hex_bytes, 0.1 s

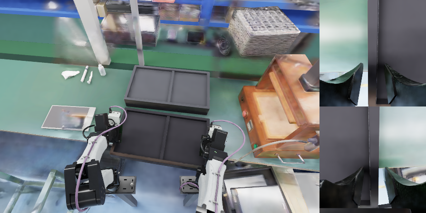R 229 901 336, 10 82 57, 98 0 -18, 42. L -249 901 419, 11 81 57, 98 -1 -17, 42. Camera 945, -1 83 56, 100 2 0

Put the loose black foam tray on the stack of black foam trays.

80380D7FF7ED8007FCFFF8037F57FC80E7FB800FFF
